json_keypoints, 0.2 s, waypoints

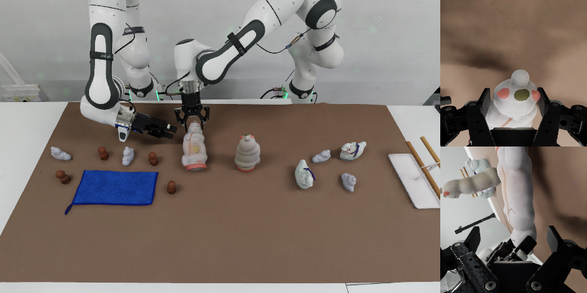R 401 -199 105, 10 93 -36, -36 -31 -88, 88. L 351 -127 77, 37 5 -93, -15 99 -1, 64. Camera 1036 -40 875, -59 2 -80, 1 100 2
{"right": {"points": [389.8, -310.3, 148.5, 420.7, -182.6, 152.5, 382.2, -215.5, 57.7]}, "left": {"points": [305.8, -132.6, 188.0, 344.4, -85.1, 76.6, 356.6, -168.1, 77.0]}}

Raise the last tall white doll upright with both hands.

{"right": {"points": [390.1, -310.2, 148.5, 420.9, -182.4, 152.8, 382.2, -215.4, 57.7]}, "left": {"points": [303.2, -129.0, 195.2, 345.2, -100.0, 84.4, 351.6, -143.7, 84.2]}}
